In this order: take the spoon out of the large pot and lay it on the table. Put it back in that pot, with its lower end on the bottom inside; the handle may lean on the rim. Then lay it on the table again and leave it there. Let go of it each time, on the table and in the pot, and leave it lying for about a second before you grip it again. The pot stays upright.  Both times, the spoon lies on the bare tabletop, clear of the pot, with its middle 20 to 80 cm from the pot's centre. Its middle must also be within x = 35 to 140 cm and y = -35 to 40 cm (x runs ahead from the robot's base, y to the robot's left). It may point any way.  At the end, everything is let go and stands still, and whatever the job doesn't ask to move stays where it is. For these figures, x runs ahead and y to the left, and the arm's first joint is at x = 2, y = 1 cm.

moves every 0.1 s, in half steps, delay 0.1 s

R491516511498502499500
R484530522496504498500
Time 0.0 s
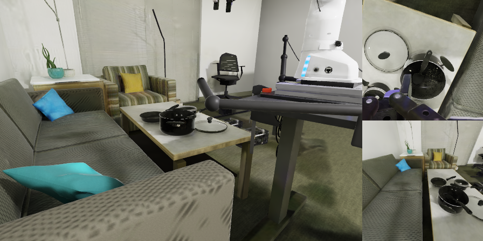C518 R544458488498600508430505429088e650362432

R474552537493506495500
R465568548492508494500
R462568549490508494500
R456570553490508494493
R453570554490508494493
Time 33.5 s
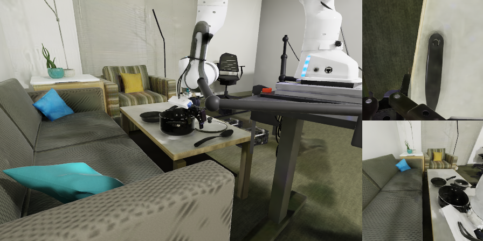C518 R519588496513598512440498580089e550426453

R520496498
R514496497
R508496497
R502494496
R499494497
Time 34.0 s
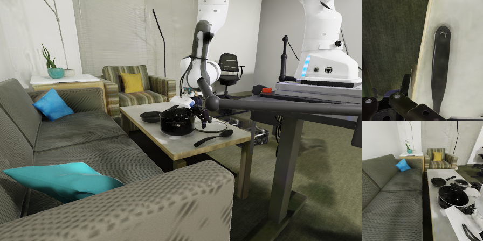C518 R522588496515598512441499580089e551424453

R499496497
hold
hold
hold
hold
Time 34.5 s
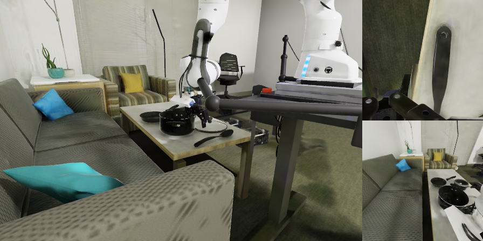C518 R522587496515598512440500580089e551424452

hold
hold
hold
hold
hold
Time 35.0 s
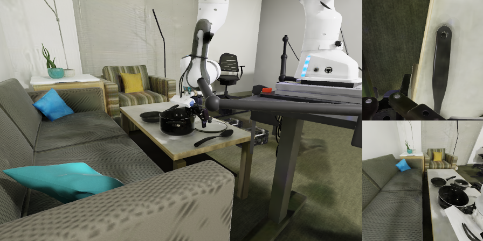C518 R522587496515598512440500580089e551424452

hold
hold
hold
hold
hold
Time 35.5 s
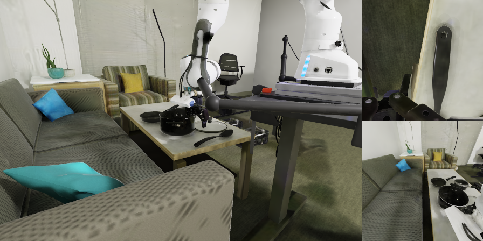C518 R522587496515598512440500580089e551424452

done
